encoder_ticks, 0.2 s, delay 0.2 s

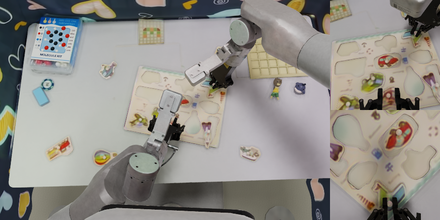R joints 90 21 -127 -62 34 -6 59, 455 -130 27, -17 19 -97, 84 54 -4, 9. L joints 3 17 48 -130 -60 57 69, 320 10 83, 64 -23 -73, -33 -94 0, 22. Camera 135 13 839, 28 1 -96, 1 -100 -1
3070,2284,603,1348,2437,1982,2723,9,2080,2240,2588,566,1369,2696,2832,22

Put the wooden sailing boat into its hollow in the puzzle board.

3066,2279,603,1350,2437,1985,2720,6,2080,2240,2589,566,1369,2696,2832,22
